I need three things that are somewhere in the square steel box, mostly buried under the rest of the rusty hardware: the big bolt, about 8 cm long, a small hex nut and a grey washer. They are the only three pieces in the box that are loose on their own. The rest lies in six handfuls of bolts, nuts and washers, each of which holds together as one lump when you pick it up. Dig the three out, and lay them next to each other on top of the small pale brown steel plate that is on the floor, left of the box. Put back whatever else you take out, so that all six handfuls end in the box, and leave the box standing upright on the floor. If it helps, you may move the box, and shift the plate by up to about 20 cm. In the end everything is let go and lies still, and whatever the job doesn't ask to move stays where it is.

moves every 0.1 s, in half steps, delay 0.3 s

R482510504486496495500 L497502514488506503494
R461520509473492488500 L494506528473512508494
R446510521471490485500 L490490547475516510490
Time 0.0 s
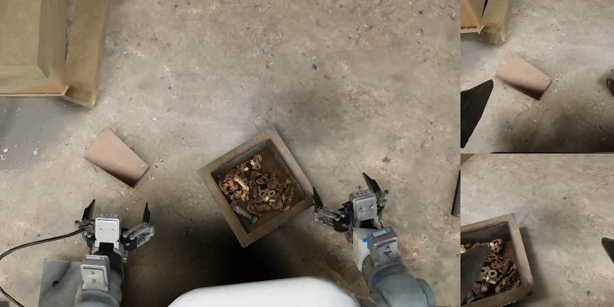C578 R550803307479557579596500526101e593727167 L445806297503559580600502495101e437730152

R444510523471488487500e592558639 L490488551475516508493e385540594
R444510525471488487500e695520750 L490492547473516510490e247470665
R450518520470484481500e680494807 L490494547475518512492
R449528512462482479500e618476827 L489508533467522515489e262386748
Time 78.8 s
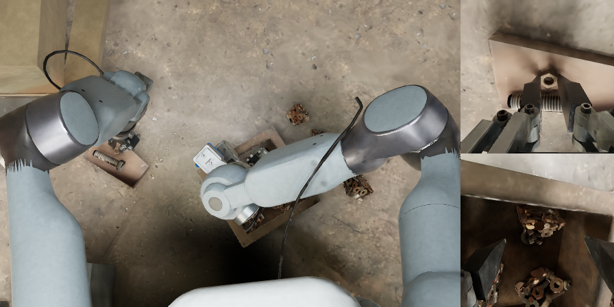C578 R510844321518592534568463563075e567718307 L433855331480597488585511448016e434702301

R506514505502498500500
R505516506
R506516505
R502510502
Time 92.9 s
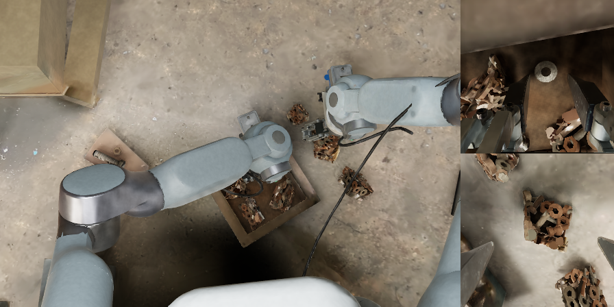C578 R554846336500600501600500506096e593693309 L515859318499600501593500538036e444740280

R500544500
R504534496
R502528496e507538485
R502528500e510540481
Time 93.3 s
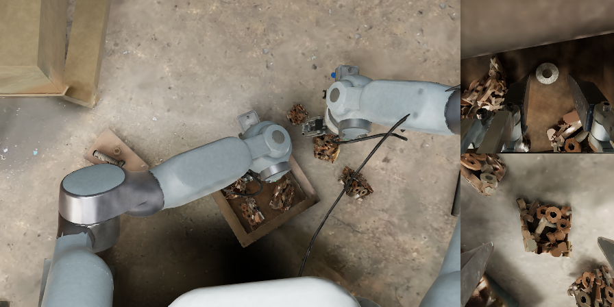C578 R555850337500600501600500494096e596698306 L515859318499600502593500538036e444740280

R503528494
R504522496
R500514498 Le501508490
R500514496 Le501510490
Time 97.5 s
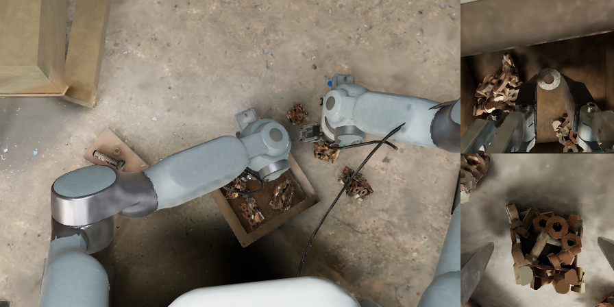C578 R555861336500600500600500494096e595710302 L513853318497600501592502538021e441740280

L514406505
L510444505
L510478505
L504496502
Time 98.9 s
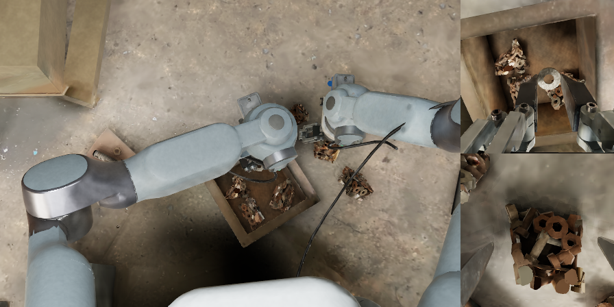C578 R555861336500600500600500494096e595710302 L514830318499600501593501538021e433734282

R500500500500500500460 L451500510500502500490
R500484500502500498460 L431500514
R500468500502498498460 L431498514500504500490e444470501
R496458504502498498460 L433498512e446466503
R495444510502500498460 L429498514
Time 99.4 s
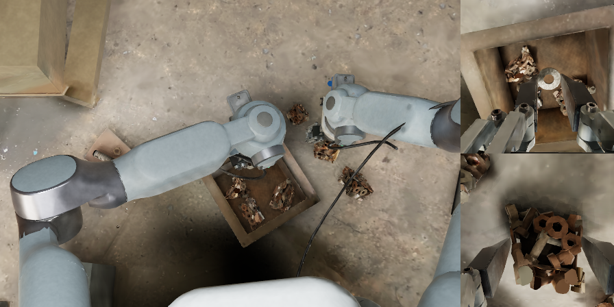C578 R555861336501600500600499494065e595710302 L508830320498600502593501537021e429733282

R494436505502500498460e537470491 L431500510500504500490
R491430507e539470487 L429502512
R486454503 L455500506
R484452503504498500490 L455500504498504500490
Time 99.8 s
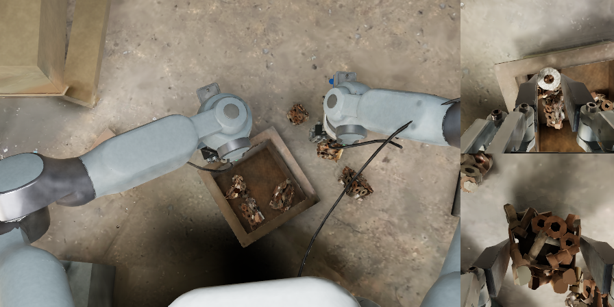C578 R557851336504600501600496495062e600704302 L492830323499600502594500535021e417728281

R488438499 L445502507e464476493
R484426503504498498490 L420504515500502502490
R486452505 L451502508
R464466493504498498490e504504496 L453506506
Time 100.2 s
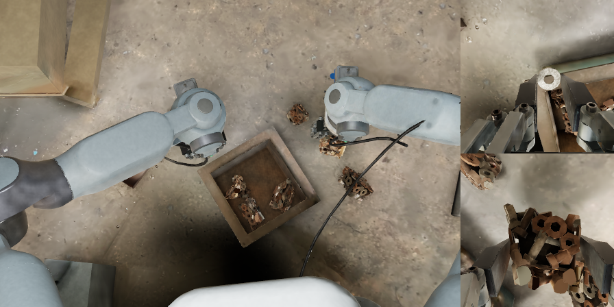C578 R556840335505600502600495495062e605699300 L481830325500600501594500533021e410725279

R454468478505498492490e494512501 L443512509500504500490
R436466470505498494490 L419514513
R452478480 L449510506
R454492480502498498490 L451512506500502502490
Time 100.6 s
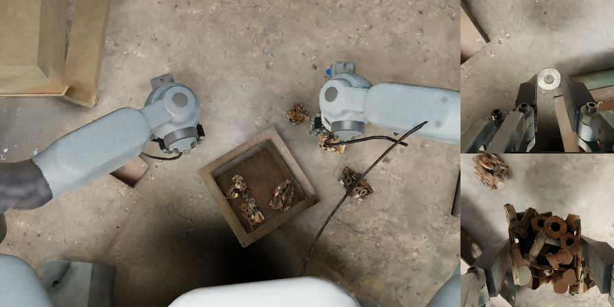C578 R553833335509599505600491495062e607696300 L473831327500600502595500532021e405721277

R450498478507498493490 L443518509
R427502462505496494490e457540514 L419522513500502502490
R452502472e476532504 L449514506
R456502476502498498490 L451514504e489502487
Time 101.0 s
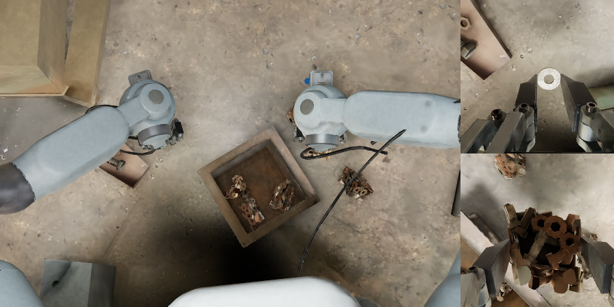C578 R545829330513599508599487496062e603698302 L462833330500600502595500530021e400719274

R450502478505498492490 L443520509498504500490
R427504464505496494490 L421526509
R454502476e463524507 L448518503
R460506478502498496490 L452520502500500502490
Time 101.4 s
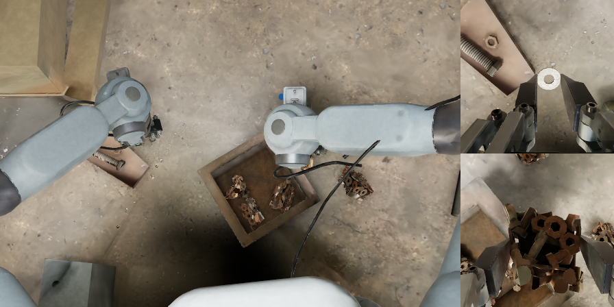C578 R535830324517598511598483497062e596704304 L451836332500600502596499528021e396718272

R452510476505498492490 L443524505500504502490
R431512466505496492490 L421530505
R458534478 L434538502498500502490e499490508
R483552492 L452540500e507492513
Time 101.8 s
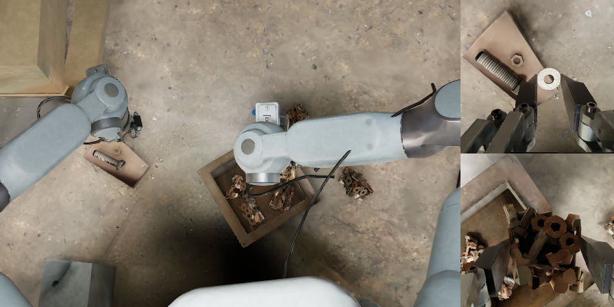C578 R523832318522597514598478498062e585710306 L439840335500600503596500526021e395717270

R502552500 L460534501498502504490
R498528500 L478520502
R496506502 L488522497
R496498504 L497530494
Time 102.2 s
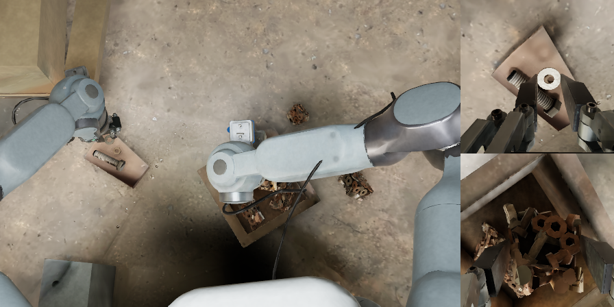C578 R518840315524596515597476498062e576716306 L429846337499600502597500526021e395716271

R496498502 L497532490e515498515
R496498502 L495526490e511492517
R496498502 L488518495
R498498502 L494516497
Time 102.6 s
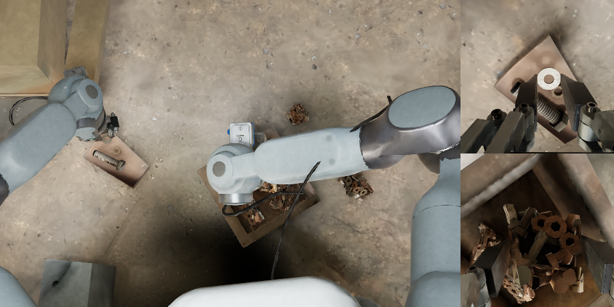C578 R518841315524596515597476498062e575718306 L428850337499600502597500526021e397718272

L496516496
L497520492
L495520492e511494513
L497512492e507492513
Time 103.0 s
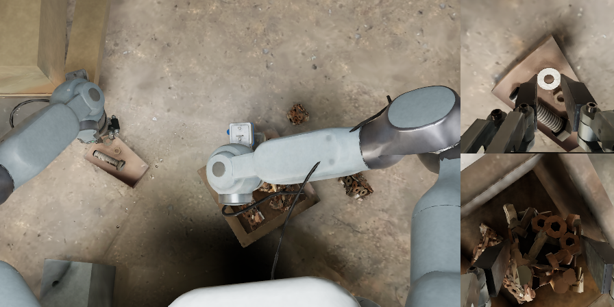C578 R518841315524596515597476499062e574718306 L428854337499600502597500526021e399717275

L492502497
L494500499
L494502497
L496502498
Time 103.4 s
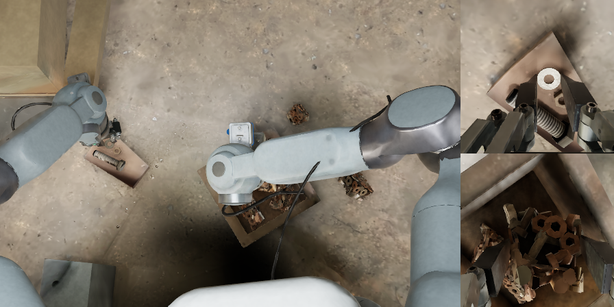C578 R518841315524596515597476499062e574717306 L428856337499600502597501526021e401717276

L496502496
L498502496
hold
hold
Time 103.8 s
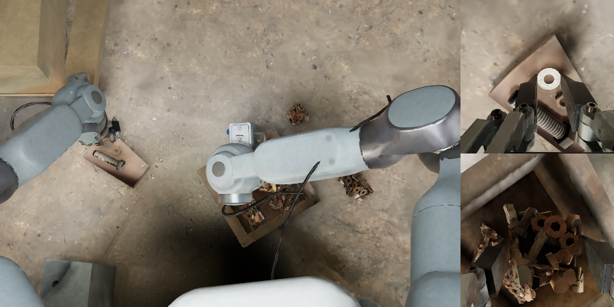C578 R518841315524596515597476499062e574718306 L427856337499600502597501526021e401717277

hold
R500506502
R500512502
R500516500
R501518494
R501514494
R502514496
R500516498
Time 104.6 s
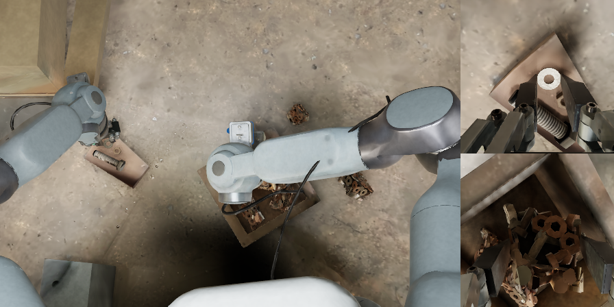C578 R518843316524596516597476498062e574718306 L427856336499600502597501526021e401717277

R500520496
R500520496
R500516496
R502516496
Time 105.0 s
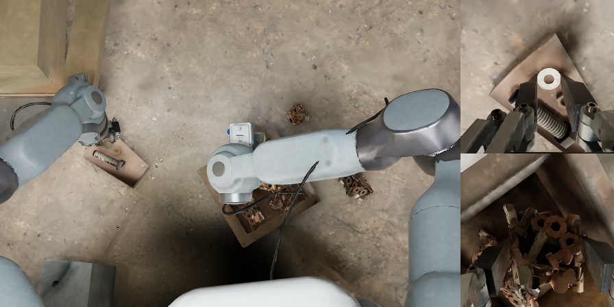C578 R518845316524596516597476498062e573719305 L427856336499600502597501526021e401717277

R500518496e503518488
R501518494e503520486
R503518494
R504516498
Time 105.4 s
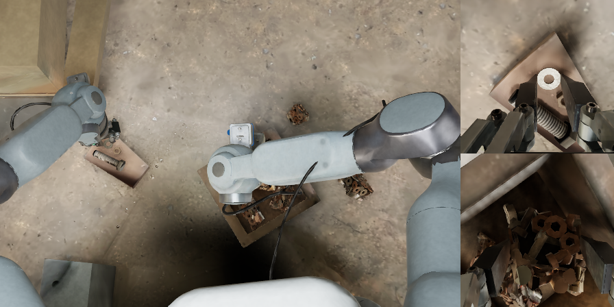C578 R518848317524596516597476498062e572721304 L427856336499600502597501526021e401717276

R500516498
R498518496
R500518496
R502518496
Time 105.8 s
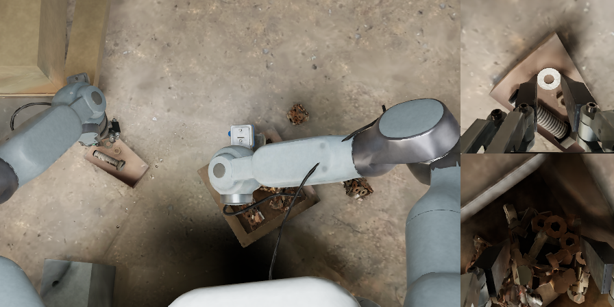C578 R518851317524596516597476498062e572724303 L427856336499600502597501526021e401717276

R500516496e505520486
R501516494e505522484
R503518492
R504514496
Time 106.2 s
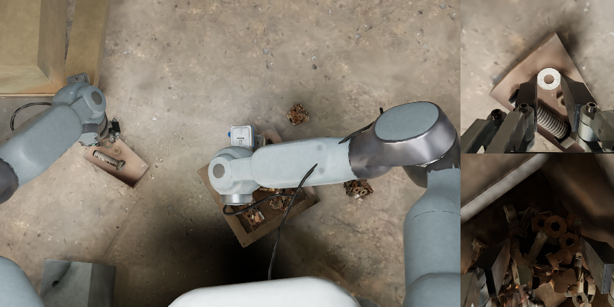C578 R518854317524596516597476499062e571726302 L427856336499600502597501526022e401717276

R500514496
R496516496
R499514494
R501516494e505520484
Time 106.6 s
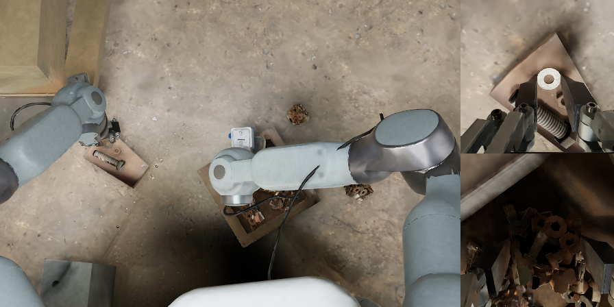C578 R518857317524596516597476498062e572728300 L427856336499600502597501526022e401717276

R501520494e506524480
R500500500500500500490
R500500500
hold
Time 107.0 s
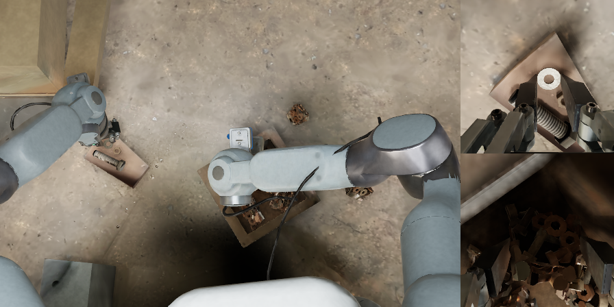C578 R518858318524596516597476499062e571730299 L427856336499600502597501526022e401717276

hold
hold
R500502498500500500514 L500500502500500500514
R500502498500500500514 L500500500500500500509
R500500498498502500512 L500498500500500500507
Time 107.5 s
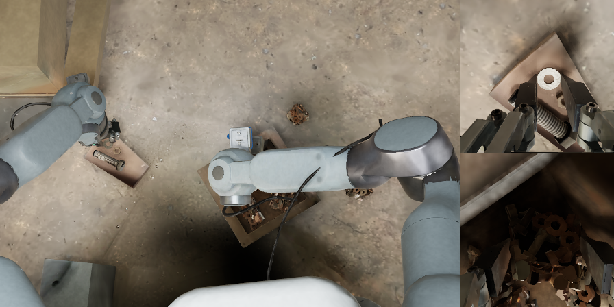C578 R518858318524596517597476499062e572731298 L427856336499600502597501526022e401717276

R498500496498500500505
R491476491 L500476502e489472507
R485452487 L500452502e477458506
R477422488e519482510 L500422504
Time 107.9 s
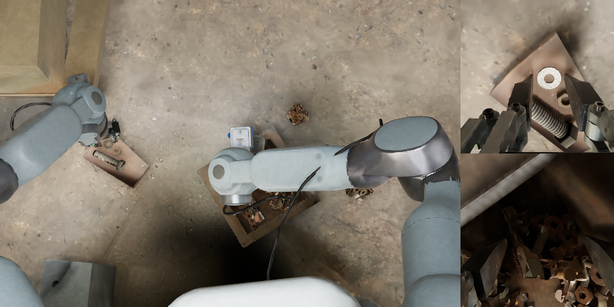C578 R519858318525595517597475498074e572730298 L427856336498600502597501525030e400716276

R477404490e521476514 L506408499
R483398486 L510400497500502496516
R499398486500498504500 L512394495500502496516
R537436491495496506505 L508406495502502498525
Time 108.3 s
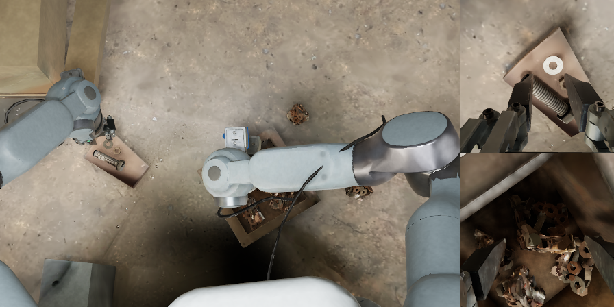C578 R516847315525595516597475499075e575728300 L426846335497600501596502526030e395709276

R558472497493492509505 L512420495502502498517
R577490497493492507500e583450495 L511428491500502498510
R577494497494492505505e575450492 L506434495500502498514
R574496498494492505505 L504440498502500498512
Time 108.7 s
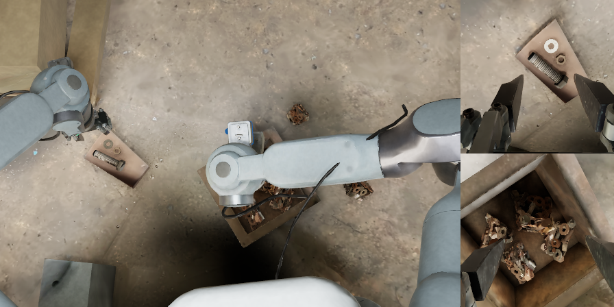C578 R518832313521597515598479502078e584720302 L426827333498600501597502526052e386699271

R578498499494494505500 L504442496502500498508
R548496500 L506464499
R546496502498496504500 L506484505
R556498499495492508500 L504496502e503486508
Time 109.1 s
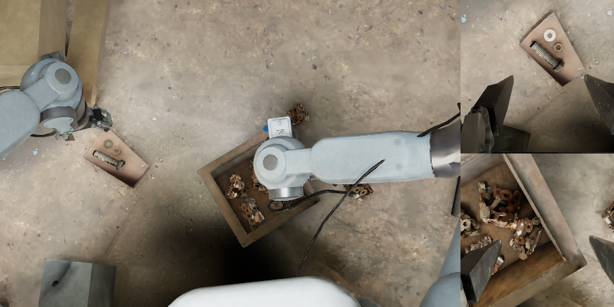C578 R535831312514599510598485509084e601711298 L426813331499600500597501526069e382692267

R586500501494494503500 L502496502e503484510
R548498500 L502496502
R548498502498496504508e541488465 L504498502
R560498499495492508508e554480455
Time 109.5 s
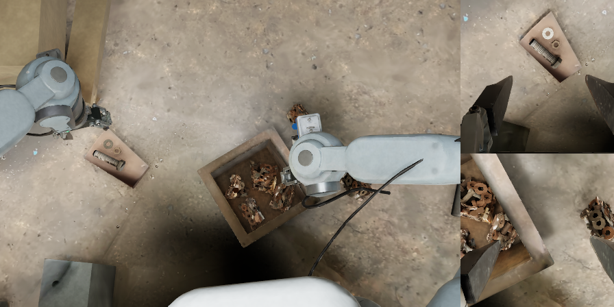C578 R544831311510599508598489514084e611706293 L426812331499600501597500526069e381690267

R587500497494496503506
R548500498
R546508504498498504500
R554516503495494508500
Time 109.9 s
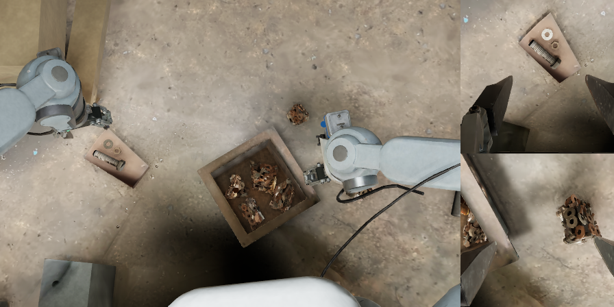C578 R557831310505600504598495520092e622701285 L427811331499600501597500526069e381689267

R576518503494496501500 Le503486508
R550512504 Le503484508
R528518506 L496498500
R516526503
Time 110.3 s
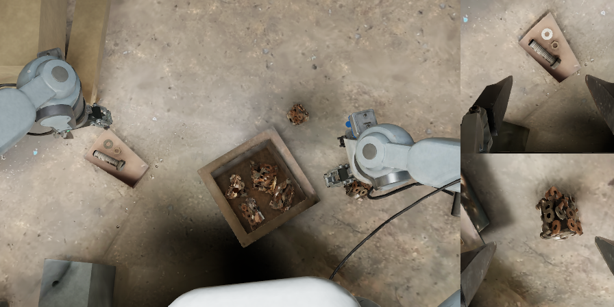C578 R566833310500600500597499523092e627698280 L427812331500600501597500526069e382689268

R512530499
R508524499e488498517
R508520501e488494519
R510514505
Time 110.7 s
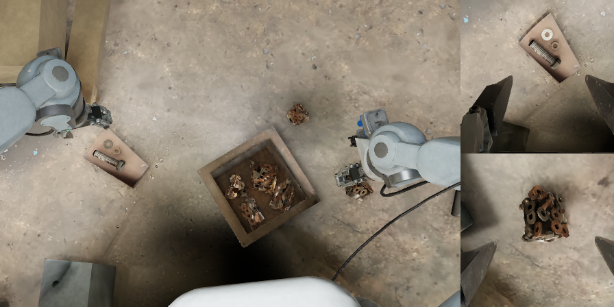C578 R569837311500600500597500524092e627698280 L427811331499600501597500526069e382688268

R510514505
R508514505
R508516501 Le503488508
R508510501 Le503490508
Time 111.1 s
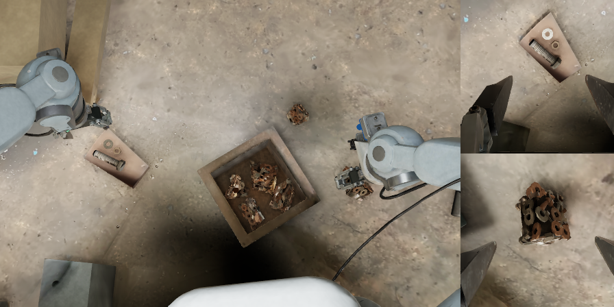C578 R570840310501600500597499524092e625698282 L427811331499600501597500526069e382687268

R506504501e495494508
R504502500e495494508
R504500504
R504500504
